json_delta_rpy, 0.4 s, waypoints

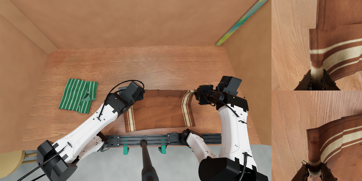R 266 -319 165, 51 8 -86, -86 -4 -51, 10. L 273 96 174, 55 6 -84, -83 -4 -55, 11. Camera 67 35 782, 34 0 -94, -3 -100 -2

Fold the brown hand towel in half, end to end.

{"right": {"position": {"x": 96.9, "y": -10.9, "z": 16.8}, "rotation": {"roll": -2.8, "pitch": 8.3, "yaw": -4.2}, "grip": 0.00}, "left": {"position": {"x": 92.3, "y": -7.9, "z": 5.9}, "rotation": {"roll": -1.4, "pitch": 11.1, "yaw": -4.1}, "grip": 0.00}}
